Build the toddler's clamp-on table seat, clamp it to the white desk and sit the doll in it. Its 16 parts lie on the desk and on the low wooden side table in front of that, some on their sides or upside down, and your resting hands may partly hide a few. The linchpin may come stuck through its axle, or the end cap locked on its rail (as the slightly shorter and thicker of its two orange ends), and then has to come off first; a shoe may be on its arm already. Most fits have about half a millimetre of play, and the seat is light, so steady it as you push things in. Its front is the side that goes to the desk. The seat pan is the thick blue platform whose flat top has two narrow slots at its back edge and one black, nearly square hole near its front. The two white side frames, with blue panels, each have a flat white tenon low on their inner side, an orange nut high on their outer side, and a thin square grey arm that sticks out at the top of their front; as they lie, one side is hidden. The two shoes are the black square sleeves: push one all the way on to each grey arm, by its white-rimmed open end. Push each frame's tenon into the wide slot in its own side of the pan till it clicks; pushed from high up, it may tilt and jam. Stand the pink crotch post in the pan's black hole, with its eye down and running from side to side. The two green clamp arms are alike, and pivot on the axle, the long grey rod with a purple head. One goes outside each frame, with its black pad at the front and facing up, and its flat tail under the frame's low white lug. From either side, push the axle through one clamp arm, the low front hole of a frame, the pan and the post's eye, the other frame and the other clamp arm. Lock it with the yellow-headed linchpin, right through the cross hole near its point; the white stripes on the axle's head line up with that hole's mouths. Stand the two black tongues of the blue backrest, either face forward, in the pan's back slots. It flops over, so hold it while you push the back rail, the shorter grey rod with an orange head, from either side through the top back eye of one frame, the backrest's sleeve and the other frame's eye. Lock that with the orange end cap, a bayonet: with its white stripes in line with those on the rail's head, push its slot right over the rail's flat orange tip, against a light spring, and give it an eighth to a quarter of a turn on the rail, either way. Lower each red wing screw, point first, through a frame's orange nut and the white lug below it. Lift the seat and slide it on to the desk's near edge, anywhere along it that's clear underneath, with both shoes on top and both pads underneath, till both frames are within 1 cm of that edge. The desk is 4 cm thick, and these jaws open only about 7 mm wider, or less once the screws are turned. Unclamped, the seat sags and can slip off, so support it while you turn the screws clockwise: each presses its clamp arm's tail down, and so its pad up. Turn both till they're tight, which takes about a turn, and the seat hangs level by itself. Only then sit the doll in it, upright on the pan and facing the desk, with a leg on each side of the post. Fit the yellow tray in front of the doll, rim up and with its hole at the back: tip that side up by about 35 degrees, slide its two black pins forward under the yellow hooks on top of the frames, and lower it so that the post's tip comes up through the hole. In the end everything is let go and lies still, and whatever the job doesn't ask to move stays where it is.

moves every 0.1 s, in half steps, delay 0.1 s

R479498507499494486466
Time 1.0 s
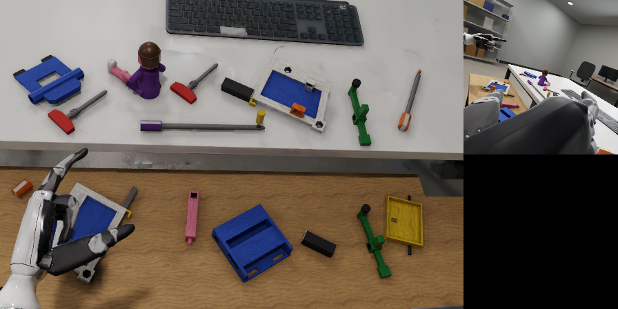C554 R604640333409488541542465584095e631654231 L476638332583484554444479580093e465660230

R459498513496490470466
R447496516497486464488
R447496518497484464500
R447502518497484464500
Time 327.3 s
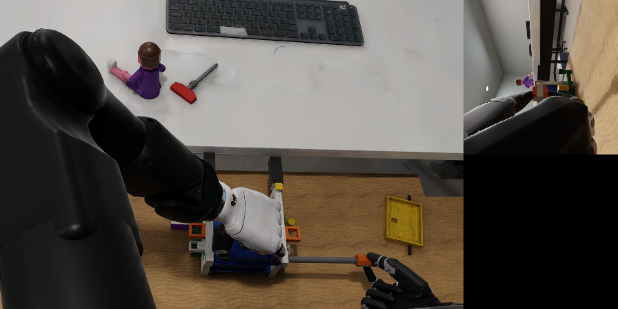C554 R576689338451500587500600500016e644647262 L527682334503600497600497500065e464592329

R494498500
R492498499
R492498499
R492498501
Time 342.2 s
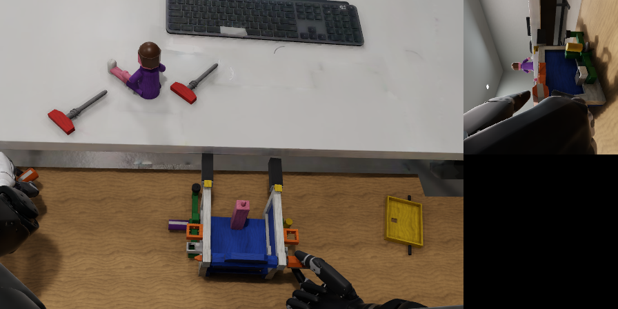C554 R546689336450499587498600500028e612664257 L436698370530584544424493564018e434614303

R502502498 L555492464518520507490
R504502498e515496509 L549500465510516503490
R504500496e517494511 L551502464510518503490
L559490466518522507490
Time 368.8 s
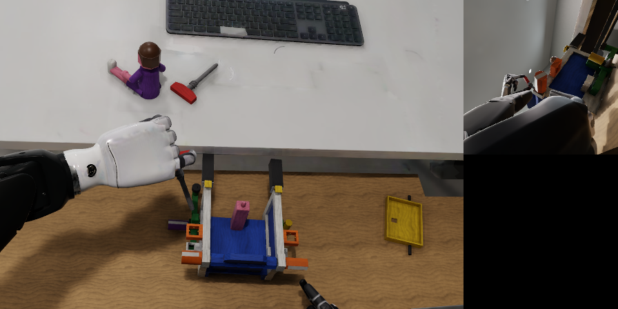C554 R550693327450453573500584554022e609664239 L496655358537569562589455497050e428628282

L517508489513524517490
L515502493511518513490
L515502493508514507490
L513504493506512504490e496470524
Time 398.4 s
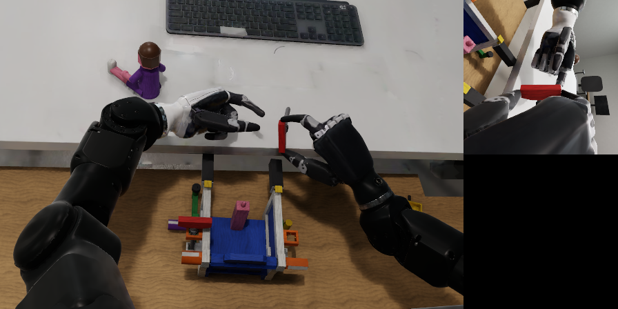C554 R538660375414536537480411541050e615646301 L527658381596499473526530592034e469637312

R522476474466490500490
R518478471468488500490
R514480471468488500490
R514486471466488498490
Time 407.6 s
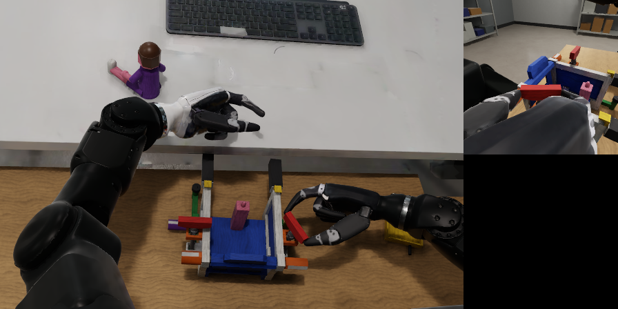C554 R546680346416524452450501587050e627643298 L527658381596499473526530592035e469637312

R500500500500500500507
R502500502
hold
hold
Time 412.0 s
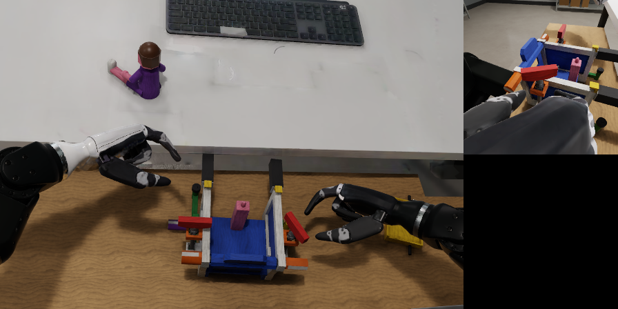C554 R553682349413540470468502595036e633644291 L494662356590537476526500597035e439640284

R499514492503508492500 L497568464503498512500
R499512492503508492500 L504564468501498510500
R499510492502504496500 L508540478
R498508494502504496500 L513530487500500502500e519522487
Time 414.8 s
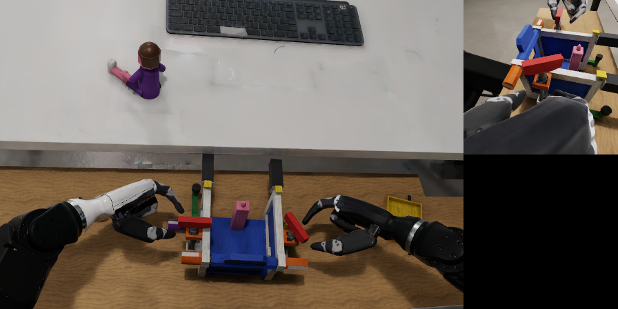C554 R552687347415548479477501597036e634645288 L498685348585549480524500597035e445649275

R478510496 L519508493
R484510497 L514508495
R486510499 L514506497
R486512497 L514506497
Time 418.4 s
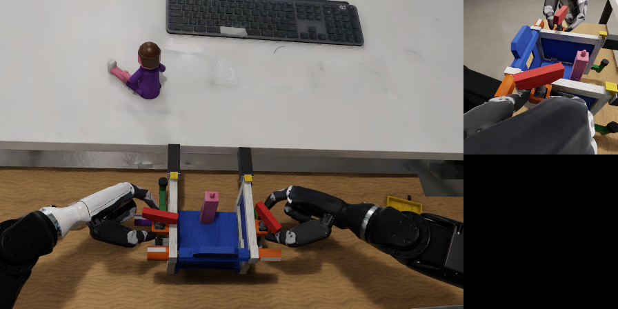C554 R532680345417549473471503596024e625638305 L490678343586549485517501599024e438646266

R498488506e501488510 L496488504
R500488506 L498486504
R499488508 L498486504
R499488508 L498486506
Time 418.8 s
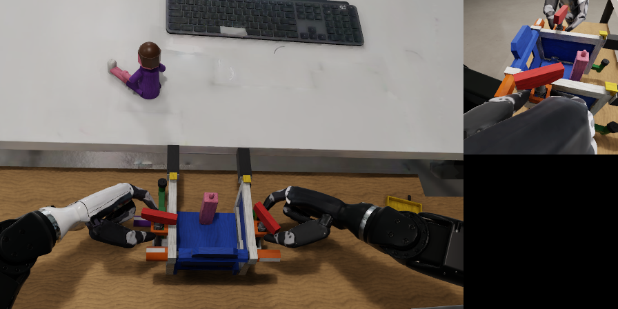C554 R532680344417549473470503595024e625637306 L490678342586549484517501598024e437646266

R502490506 L498488504
R502494506 L500492502
R502498504 L500496502
hold
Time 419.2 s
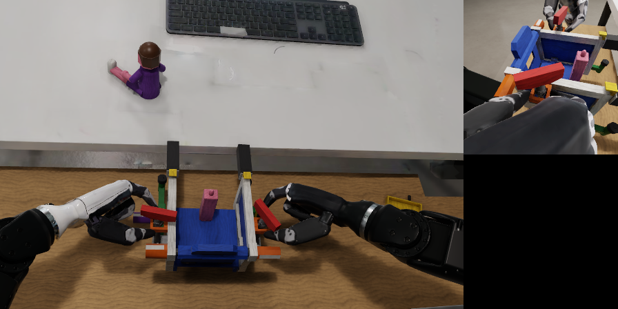C554 R531678345417548473471502596024e625637306 L490677343586548485517500598024e437645266

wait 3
R498500506500498498490 L498502504500498498490
R495500514 L497504508
R494500524 L499504520
R496502532500498498490e487468535 L500504532
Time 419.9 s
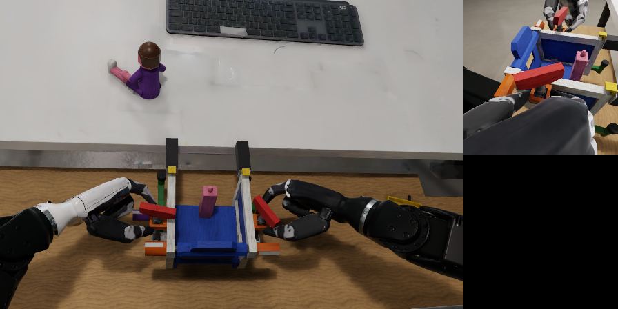C554 R531678347417549473470501595024e625636308 L489676344587548486517499599024e438645267

R496506530e487468535 L502508530
R498508526 L502510524
R498510522 L500510522
R499510520 L501512520
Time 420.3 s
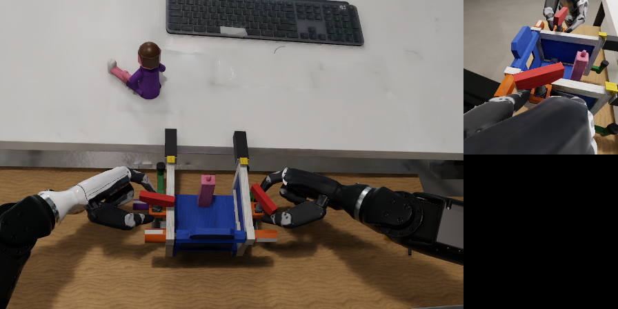C554 R530678352417549473470501595024e622632312 L489677350587547486516499599024e440646272

R498508522e484480521 L500508524
R498506526e484476525 L502506528
R499502518 L503502520
R497502516 L501502518
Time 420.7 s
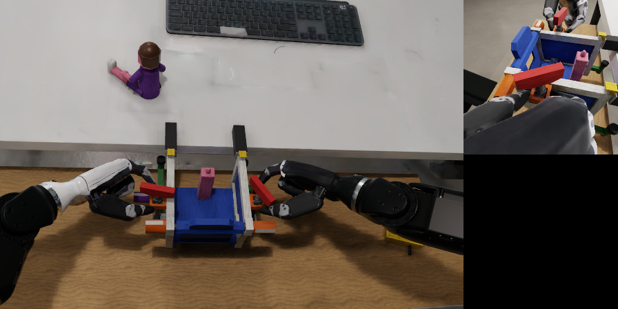C554 R530679357417549473470501595024e620629315 L489678354587547486516499599024e441645277

R497506512 L501506514
R497506514 L503504514e515506515
R497504508e491486513 L501504508e514506507
R499502508e491484515 L501504510
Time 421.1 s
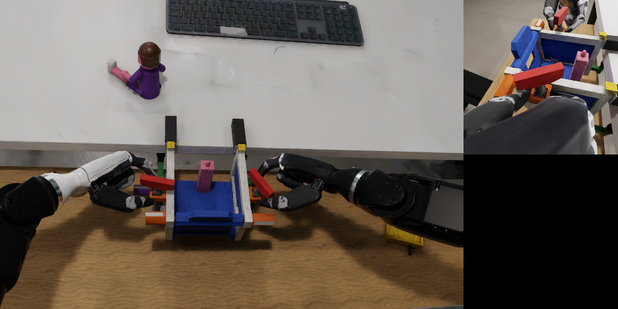C554 R530679360417549473470501595024e619628317 L489678357587547486516499599024e443645280

R499502512 L503504512
R499502516 L503502516
R497504512 L501504514
R498504504 L502504506
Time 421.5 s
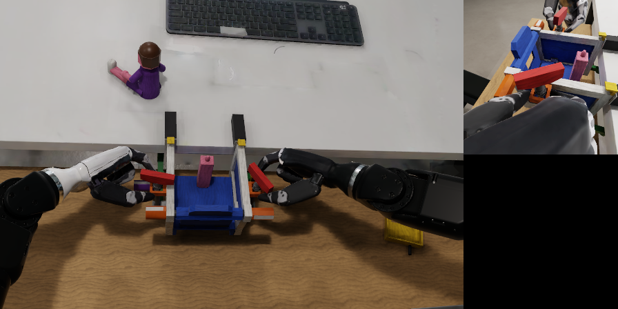C554 R530679362417549473470501595024e617626319 L488678360587547487516499599024e444645282

R500504500 L502504502
R500504498 L504504500
R500504498 L504506500
R500504498 L502506500
R500504498 L502506498
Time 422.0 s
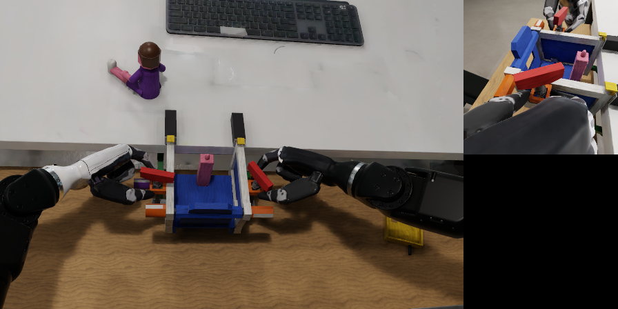C554 R530679363417549473469501595024e617626319 L488678360587547486516499599024e445645283

L502504498
hold
hold
hold
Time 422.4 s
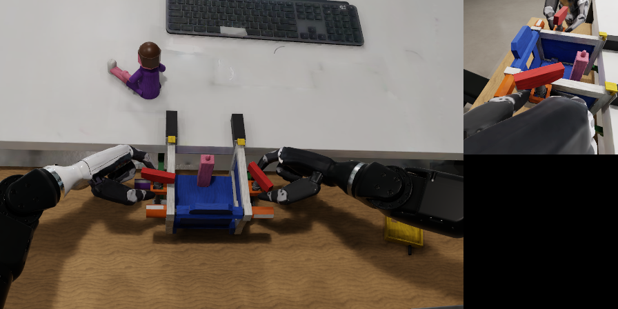C554 R530680363417549473469501595024e617626319 L489678360587548486517499599024e445645283

hold
R498500500500498500514
R498500500500498500509
hold
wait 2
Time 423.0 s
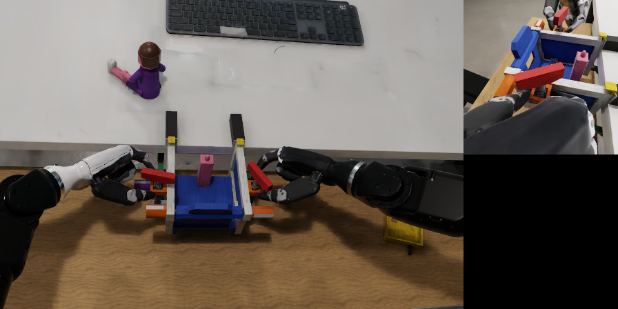C554 R530680363418549472469501595025e617626319 L489679360587548486517499599024e445645283

hold
R502500500500500500508
R504500500500500500508
R522488506500500500505
R541476513
R543464511507494492540
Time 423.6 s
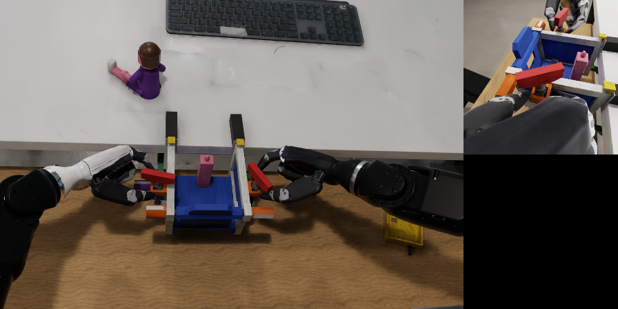C554 R532678363418549472468501595028e618625319 L489679360587548486517499599024e445645283

R534458504513486485540
R519456493517478481537
R513460491520476479523
R513464491520474479511
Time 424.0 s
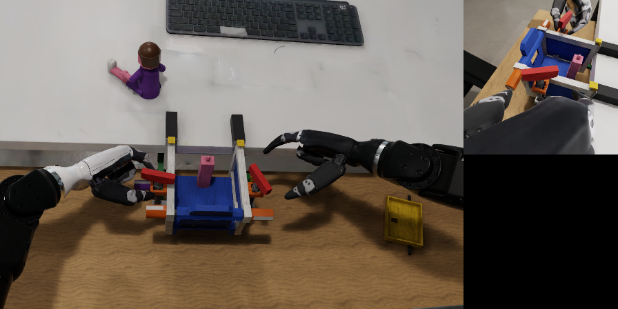C554 R538670365425559470460495591080e623616322 L489679360587548486517499599024e445645283

R513468491520474479500e504434522
R513472491520476479500e501436520
R511474493522476480500
R511478493519476481500
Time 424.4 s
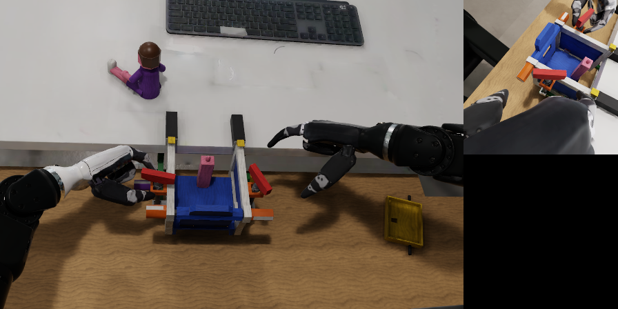C554 R540665364440573468444490582084e624605325 L489679360587548486517499599024e445645283

R513486489518476479500
R513492489520476479500
R511496489520474479500
R509502487518474479500
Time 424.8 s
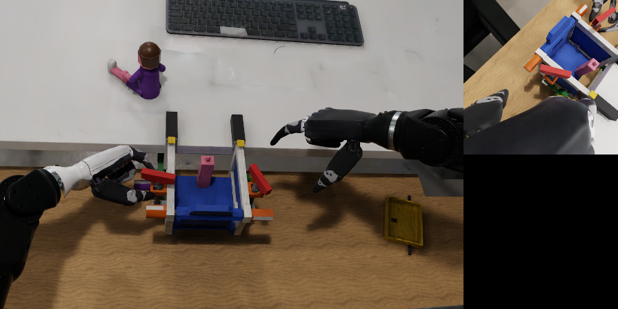C554 R542662363456585471430487570085e623597327 L489679360587548486517499599024e445645283

R509504487518476479500
R509510487517476481500
R509514487515478481500
R505512486509486487500
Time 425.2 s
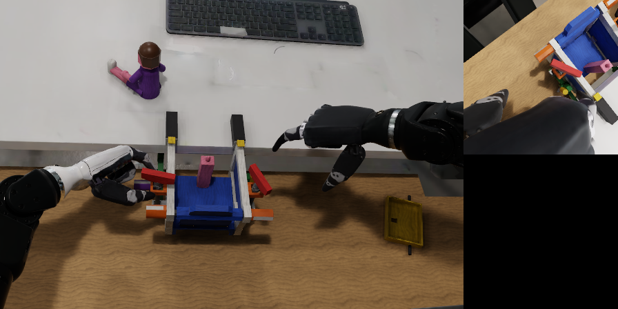C554 R545663362472594478418489556085e622592329 L489679360587548486517499599024e445645283

R503512488507486488500
R505516488509486489500
R507518488509486487500
R503514488507488490500
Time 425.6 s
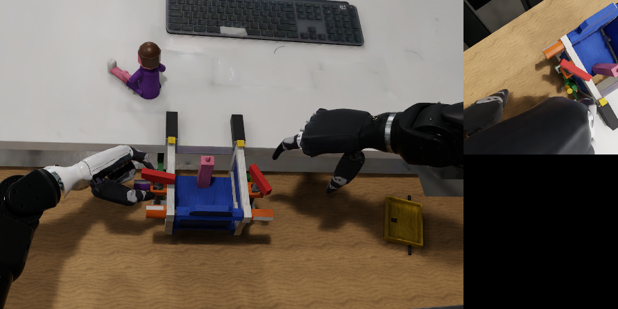C554 R545664361482597483412492547085e620591329 L489679360587548486517499599024e445645283

R501510492502494494500
R501506492
R501506492
R501506492
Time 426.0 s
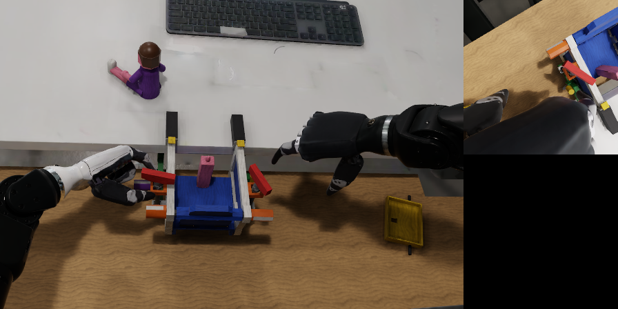C554 R545665360485598484411493544085e619590330 L489679360587548486517499599024e445645283

R503506492
R502506494
R502504498
hold
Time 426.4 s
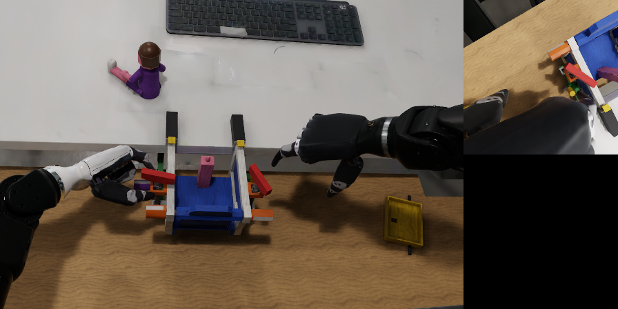C554 R546666360486598484410494544085e619590330 L489679360587548486517499599024e445645283

hold
R500520496
R503538492
R501546492
R500544496
R503526490
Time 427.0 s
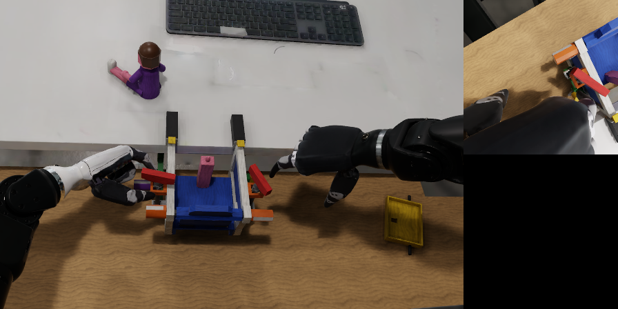C554 R546672358487598484410495543085e618594330 L489679360587548486517499599024e445645283

R505512482
R503502480
R500500478
R493500479
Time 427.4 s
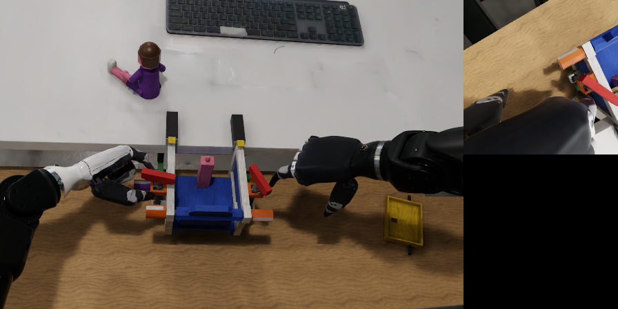C554 R546674355487598484410495543085e619596329 L489679360587548486517499599024e445645283

R487502481
R481500483e500516498
R477500484e496516498
R475500488
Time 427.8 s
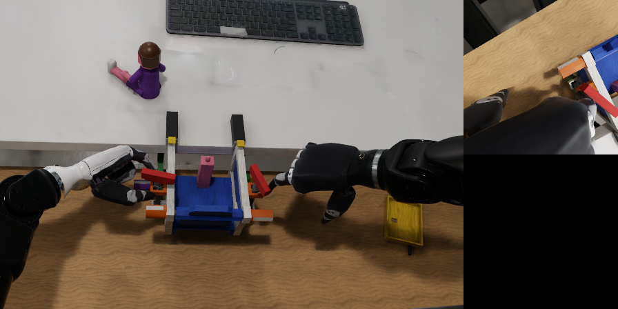C554 R544674352487598485410495544085e619597329 L489679360587548486517499599024e445645283

R476500494
R474498500
R475500506
R477500510
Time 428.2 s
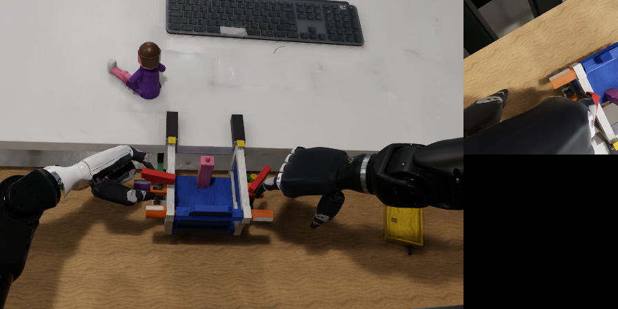C554 R540675351487598484410495542085e616599330 L489679360587548486517499599024e445645283

R479498515
R483498519
R484496521
R492498524
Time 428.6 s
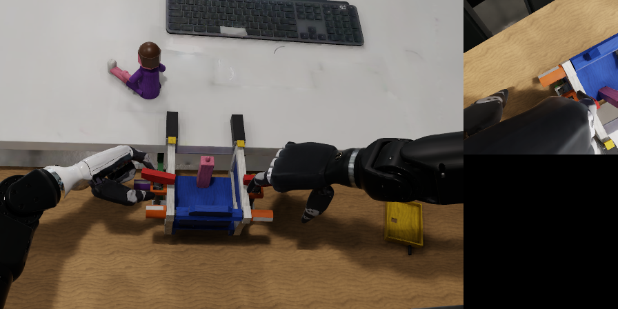C554 R537676354487598484410495543085e613600331 L489679360587548486517499599024e445645283

R496498524
R504498524
R510498527
R514498523e510506495
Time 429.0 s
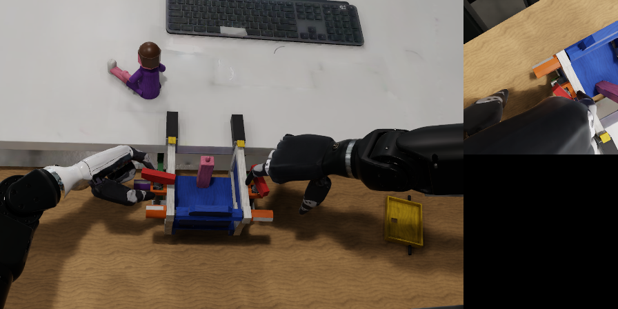C554 R537676357487598484410495542085e612600331 L489679360587548486517499599024e445645283

R517498521e514508495
R521500514
R525504508
R526502504
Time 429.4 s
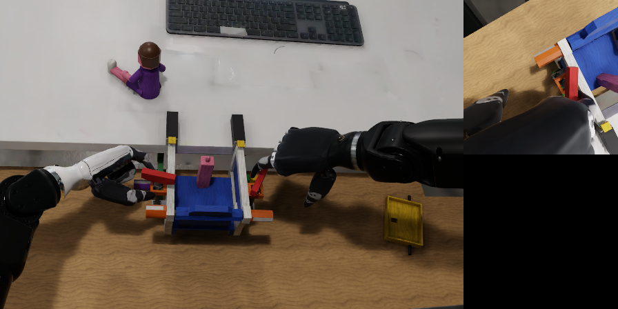C554 R539676360486598484410494543085e613601330 L489679360587548486517499599024e445645283

R526502500
R525502494
R521500489
R515500483
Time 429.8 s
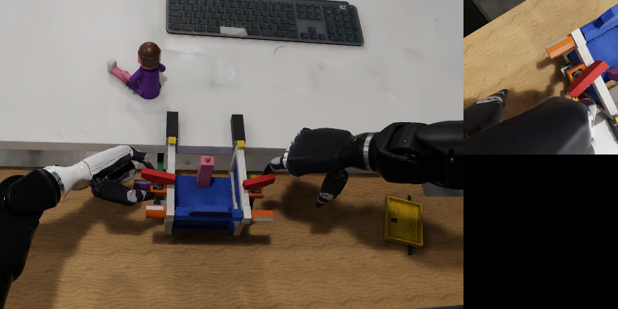C554 R544676360487598484410495544085e617600329 L489679360587548486517499599024e445645283

R513500483
R509502481
R505502480
R498502478
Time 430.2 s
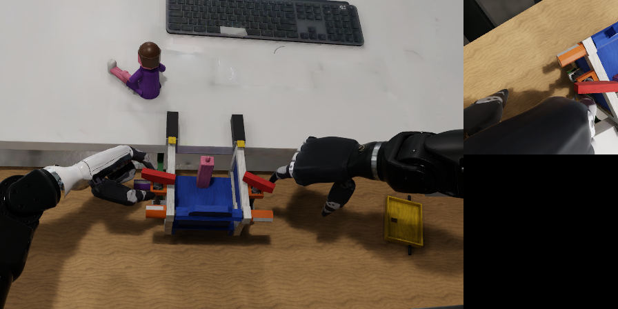C554 R546676356487598484410495543085e620600328 L489679360587548486517499599024e445645283

R492500477
R487498481
R483494485e502514496
R489496491e502514496
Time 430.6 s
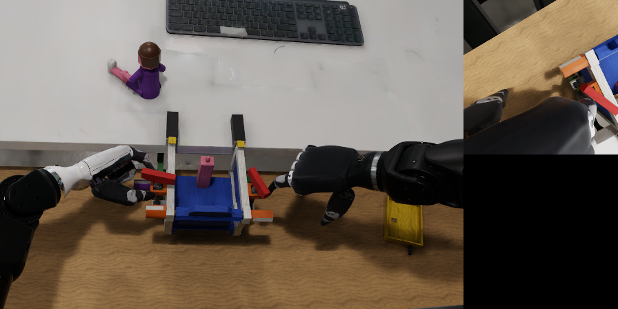C554 R545676353487598484410495543085e620601328 L489679360587548486517499599024e445645283

R485498491
R486500495
R482496495
R480496497
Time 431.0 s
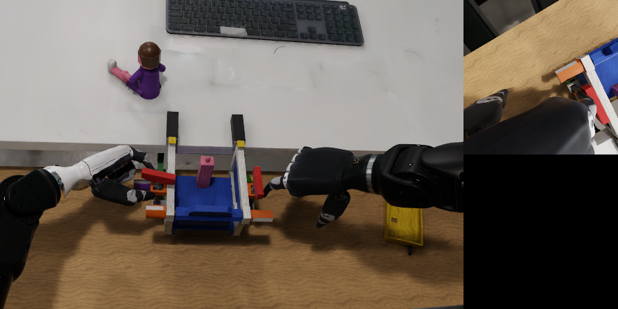C554 R543676352487598484410495544085e620602328 L489679360587548486517499599024e445645283

R480494499
R480494501
R486496501
R488494499e500510498
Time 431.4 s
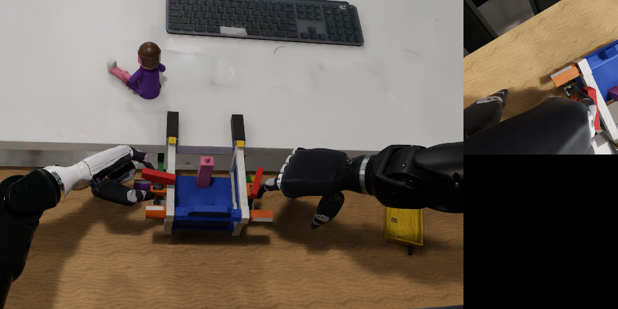C554 R541676351487598484410495543085e618603328 L489679360587548486517499599024e445645283

R492494499e502508496
R492494501
R494496502
R496496502
